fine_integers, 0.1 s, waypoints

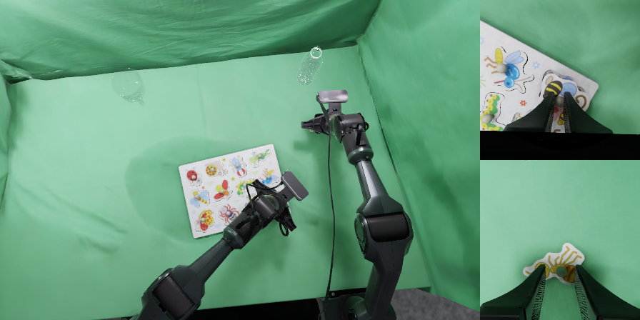R 535 -288 34, 33 -1 -94, -5 -100 -1, 27. L 309 -117 45, 12 -20 -97, -84 -55 1, 11. Camera 251 -7 1037, 19 -2 -98, -10 -100 0
53454,-28820,3362,30950,-850,5269,2668,30902,-11674,4530,26465,-14257,3017,1095

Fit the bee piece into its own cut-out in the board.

53654,-28918,3856,30880,-869,5587,2834,30889,-11750,4347,26461,-14257,2949,0
